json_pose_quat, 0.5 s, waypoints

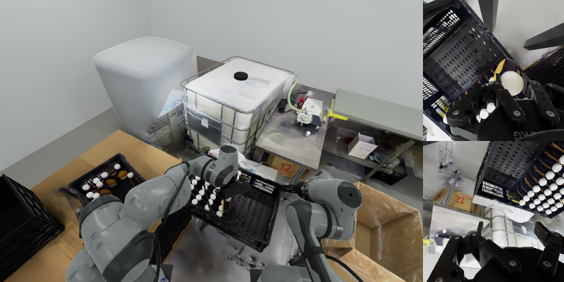R 349 -358 498, 50 2 -87, 1 100 2, 87. L 352 -73 353, -19 -8 -98, -40 92 0, 37. Camera -44 22 1228, 68 1 -73, 4 -100 3
{"right": {"position": [0.349, -0.358, 0.498], "rotation": [0.257, 0.009, 0.966, 0.011], "gripper": 0.087}, "left": {"position": [0.352, -0.073, 0.353], "rotation": [0.102, 0.204, -0.973, 0.021], "gripper": 0.037}}

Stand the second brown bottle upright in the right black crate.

{"left": {"position": [0.357, -0.136, 0.313], "rotation": [0.103, 0.212, -0.972, 0.024], "gripper": 0.000}}
